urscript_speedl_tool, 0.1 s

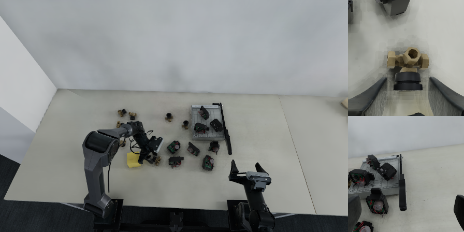R 302 787 262, 4 28 96, 99 13 -8, 99. L -112 947 352, 30 90 -31, -36 -19 -91, 42. Camera 937, 0 84 54, 100 0 0

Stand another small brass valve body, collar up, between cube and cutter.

speedl(in_tool([0.000, 0.000, 0.000, 0.00, 0.00, 0.00]), a=5) # right
rq_move(0) # right
speedl(in_tool([0.002, 0.002, 0.003, 0.00, 0.00, 0.00]), a=5) # left
rq_move(147) # left
